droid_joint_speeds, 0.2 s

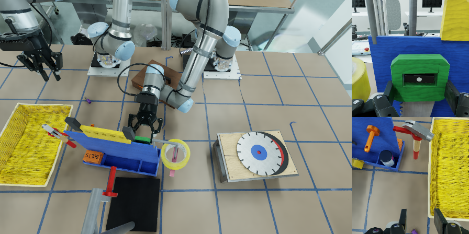R joints 55 -116 120 -111 -77 -38, 420 -427 314, 34 3 -94, 9 -100 0, 39. L joints -125 -134 -102 39 116 -9, 624 -84 194, 96 -13 -26, -13 -99 2, 66. Camera 860 13 813, -48 5 -87, 1 100 5

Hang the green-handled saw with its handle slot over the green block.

[0.00, 0.00, 0.00, 0.00, 0.00, 0.00, 0.56, 0.09, 0.03, -0.06, 0.05, -0.27, 0.08, 0.70]
